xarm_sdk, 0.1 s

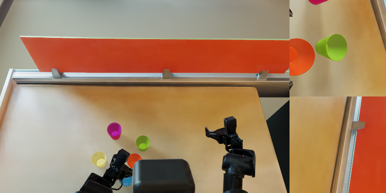R 468 -341 174, 80 21 -56, 27 -96 2, 107. L 293 105 125, 58 -40 -71, -57 -82 0, 95. Camera -26 55 1337, 49 -3 -87, -1 -100 2
right.set_servo_cartesian([467.8, -341.2, 174.2, 178.1, -56.0, 17.0])
right.set_gripper_position(850)
left.set_servo_cartesian([293.1, 104.5, 125.0, 180.0, -45.0, -34.8])
left.set_gripper_position(759)

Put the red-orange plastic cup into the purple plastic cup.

left.set_servo_cartesian([284.4, 101.4, 124.2, 179.9, -44.9, -34.9])
left.set_gripper_position(763)
